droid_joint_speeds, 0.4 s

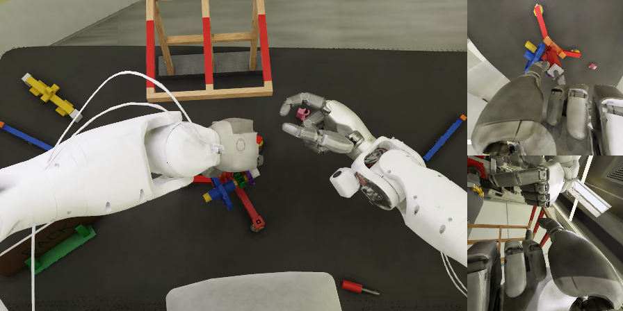R joints 68 -48 2 85 -20 3 22, 502 -50 239, -6 99 15, -90 -12 42, 25, tips -49 -74 197, -45 -105 196, -28 -73 100, -8 -77 94, 10 -85 84. L joints 121 -33 -40 101 -111 3 13, 444 44 174, 25 9 -96, 44 -90 2, 32, tips -51 72 195, -49 113 193, -28 77 99, -7 79 94, 11 85 83. Camera 170 35 1015, 32 1 -95, 2 -100 0

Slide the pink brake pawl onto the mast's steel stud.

[0.01, 0.00, -0.01, 0.00, -0.02, -0.03, -0.02, 0.70, 0.000, 0.000, 0.000, 0.000, 0.000, 0.000, 0.000, 0.000, 0.000, 0.000, 0.000, 0.000, 0.000, 0.000, 0.000, 0.12, -0.04, 0.04, 0.09, 0.07, 0.09, 0.04, 0.62, 0.000, 0.000, 0.000, 0.000, 0.000, 0.000, 0.000, 0.000, 0.000, 0.000, 0.000, 0.000, 0.000, 0.000, 0.000]
